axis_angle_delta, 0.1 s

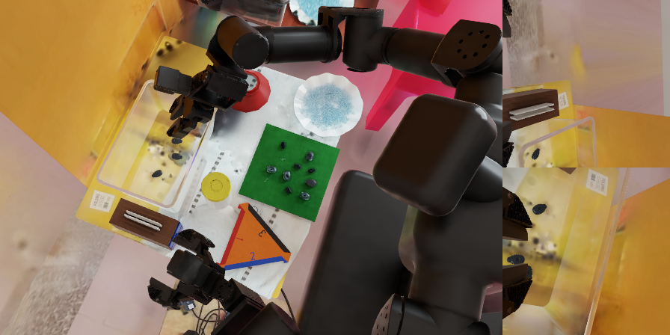R 593 -104 153, 53 19 -83, 27 -96 -5, 25. L 480 222 241, 80 -13 -59, -16 -99 1, 82. Camera 252 300 1317, 10 -29 -95, -95 -32 0

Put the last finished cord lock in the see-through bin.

right position: -2.8 0.5 2.2; rotation: 0.13 -0.75 -0.65 0.7; gripper: 2.6
